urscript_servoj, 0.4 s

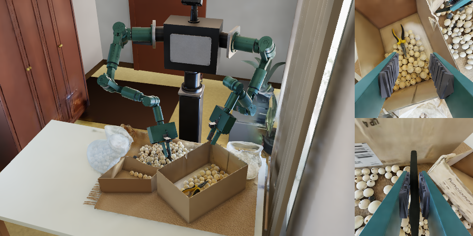R joints -42 82 22 -73 20 58 34, 501 -11 135, 53 38 -76, 69 -71 12, 13. L joints 46 94 -75 -99 -14 112 19, 485 217 265, 38 -33 -86, -83 -54 -16, 40. Camera 1853 384 1335, -80 -20 -56, -24 97 0
servoj([-0.7249, 1.4281, 0.3891, -1.2764, 0.3484, 1.0091, 0.5869]) # right
rq_move(215) # right
servoj([0.7949, 1.6433, -1.3094, -1.7287, -0.2490, 1.9469, 0.3321]) # left
rq_move(129) # left

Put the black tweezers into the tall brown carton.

servoj([-0.5846, 1.3164, 0.3367, -1.4055, 0.5896, 0.9871, 0.3066]) # right
rq_move(255) # right
rq_move(127) # left
